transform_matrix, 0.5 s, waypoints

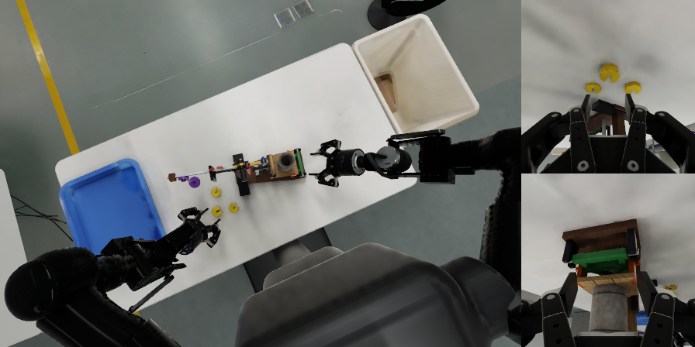R 301 -153 91, 28 54 -80, -91 42 -3, 62. L 252 213 76, 25 -42 -88, 88 47 2, 49. Camera 235 51 926, 11 -4 -99, -33 -94 0
right matrix: -0.315 -0.908 0.275 0.301 -0.731 0.417 0.540 -0.153 -0.605 -0.031 -0.795 0.091; gripper: 0.062
left matrix: -0.405 0.881 0.246 0.252 0.777 0.473 -0.416 0.213 -0.483 0.022 -0.876 0.076; gripper: 0.049

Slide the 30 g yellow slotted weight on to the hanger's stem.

right matrix: -0.315 -0.908 0.275 0.301 -0.731 0.417 0.539 -0.153 -0.605 -0.031 -0.796 0.091; gripper: 0.063
left matrix: -0.434 0.865 0.253 0.258 0.752 0.502 -0.428 0.210 -0.497 0.005 -0.868 0.056
